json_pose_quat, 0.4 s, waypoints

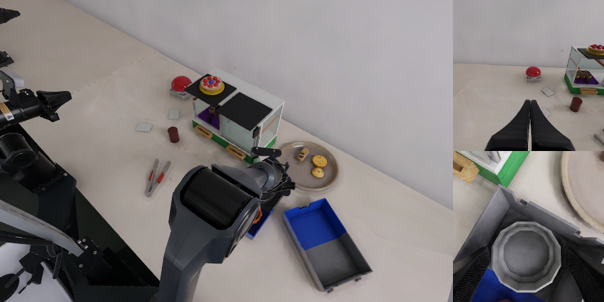R 417 -234 36, 34 22 -91, 53 -85 0, 95. L 180 313 242, 97 4 -23, 4 -100 -1, 0. Camera 44 -403 698, 48 40 -78, 65 -76 0
{"right": {"position": [0.417, -0.234, 0.036], "rotation": [0.058, -0.941, -0.268, -0.198], "gripper": 0.095}, "left": {"position": [0.180, 0.313, 0.242], "rotation": [0.015, -0.783, -0.011, -0.622], "gripper": 0.000}}

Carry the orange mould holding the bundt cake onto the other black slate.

{"right": {"position": [0.397, -0.233, 0.075], "rotation": [0.053, -0.968, -0.186, -0.163]}, "left": {"rotation": [0.014, -0.783, -0.011, -0.621]}}
